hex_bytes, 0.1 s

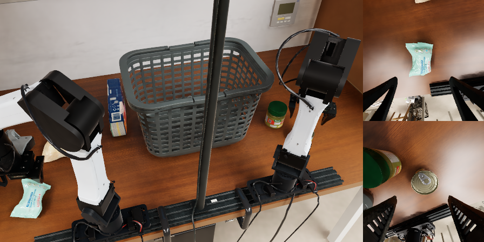R 415 692 754, -1 100 1, 94 2 -33, 97. L -429 676 491, 0 100 8, 100 -1 9, 92. Camera 791, 0 68 73, 100 0 0

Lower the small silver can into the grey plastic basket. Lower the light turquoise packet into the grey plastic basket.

80080080080080080000D8028037F98008008000D8
